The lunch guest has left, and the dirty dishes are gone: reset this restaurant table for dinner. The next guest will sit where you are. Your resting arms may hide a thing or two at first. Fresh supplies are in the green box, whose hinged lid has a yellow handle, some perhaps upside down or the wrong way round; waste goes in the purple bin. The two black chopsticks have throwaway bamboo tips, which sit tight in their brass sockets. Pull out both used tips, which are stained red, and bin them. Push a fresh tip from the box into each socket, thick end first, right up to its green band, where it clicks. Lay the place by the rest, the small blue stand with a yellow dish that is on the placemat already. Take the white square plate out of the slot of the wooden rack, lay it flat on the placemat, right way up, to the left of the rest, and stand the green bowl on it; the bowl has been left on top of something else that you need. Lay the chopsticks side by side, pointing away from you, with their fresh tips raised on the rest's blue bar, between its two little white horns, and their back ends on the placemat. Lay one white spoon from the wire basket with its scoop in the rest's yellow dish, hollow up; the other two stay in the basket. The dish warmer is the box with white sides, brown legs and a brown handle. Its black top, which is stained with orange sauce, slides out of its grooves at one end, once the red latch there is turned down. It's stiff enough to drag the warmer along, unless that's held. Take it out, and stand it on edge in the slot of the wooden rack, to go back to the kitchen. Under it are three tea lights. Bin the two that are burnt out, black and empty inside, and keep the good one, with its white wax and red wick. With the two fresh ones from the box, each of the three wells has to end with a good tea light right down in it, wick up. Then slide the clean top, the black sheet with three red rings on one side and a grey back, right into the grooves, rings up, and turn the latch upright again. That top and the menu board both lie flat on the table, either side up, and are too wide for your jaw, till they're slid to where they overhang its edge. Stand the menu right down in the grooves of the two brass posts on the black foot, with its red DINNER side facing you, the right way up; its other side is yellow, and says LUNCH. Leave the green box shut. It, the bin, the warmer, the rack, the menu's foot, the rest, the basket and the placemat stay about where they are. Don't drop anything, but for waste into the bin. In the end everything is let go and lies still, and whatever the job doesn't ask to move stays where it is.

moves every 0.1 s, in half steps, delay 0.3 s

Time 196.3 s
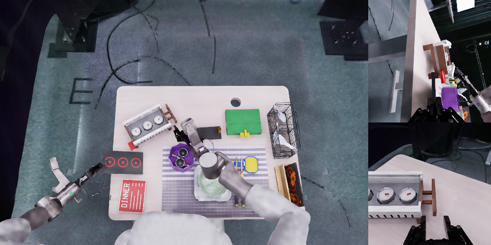C569 R494798358456548576587501550029e582741259 L419804320565523572532405501006e370714238

hold
R494516513502500500486 L482492488501500494494
R487534524502500500486 L466486476500500488494
R484538529498500498491 L449480469499500478494
R484528532 L445472465500502470494
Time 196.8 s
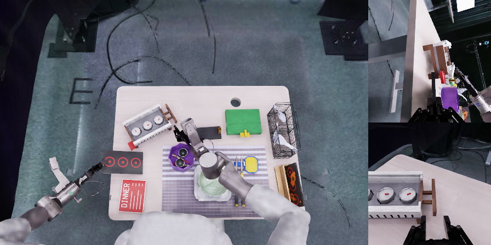C569 R493799359456547576587500550025e580742260 L419803320566521572530405500006e370714238

R488516528 L447474485502490467494
R492512517 L458478504502476467494
R495506507 L480488519501462480494e508520458
R498502502 L493500525501452492494e504514445
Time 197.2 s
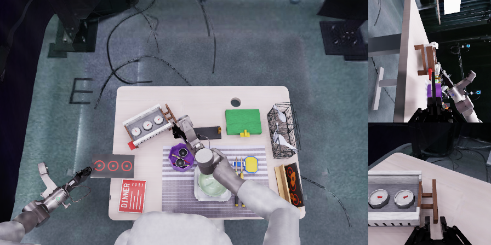C569 R490805365456548576587500550016e574743263 L407797315566505575508400500006e370716235

L502496528501448494494
L506500525499450496494
L513504522501462496494
L513508520501470496494
